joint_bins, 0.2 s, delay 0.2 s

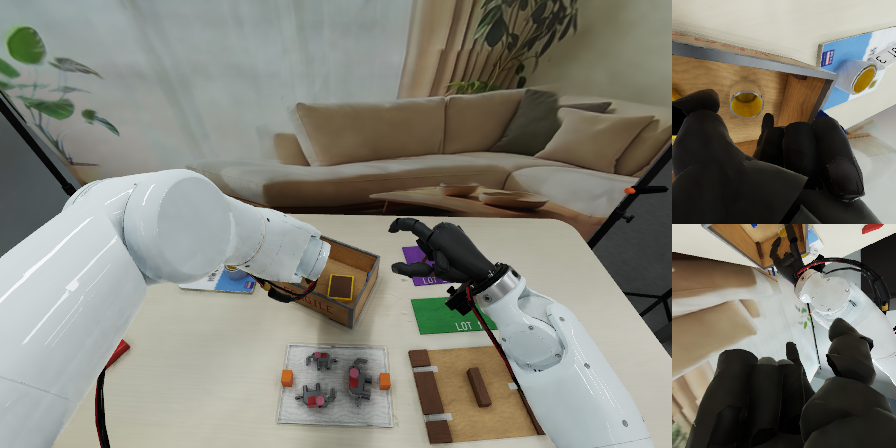R joints -95 -62 88 -103 -39 -37 -3, 448 -118 284, 8 97 -25, -90 -4 -43, 54, tips -20 -119 200, -16 -184 196, -20 -127 109, -5 -129 101, 11 -125 93. L joints -4 -101 75 -59 -67 31 2, 564 96 56, -12 -8 -99, 84 52 -15, 56, tips -39 100 193, -36 166 191, -33 122 110, -15 126 104, -3 128 97. Camera 82 -11 704, 72 1 -70, 0 -100 -1

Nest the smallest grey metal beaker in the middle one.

128 128 128 128 128 128 128 151 128 128 128 128 128 128 128 128 128 128 128 128 128 128 128 132 128 128 131 129 128 128 157 128 128 128 128 128 128 128 128 128 128 128 128 128 128 128
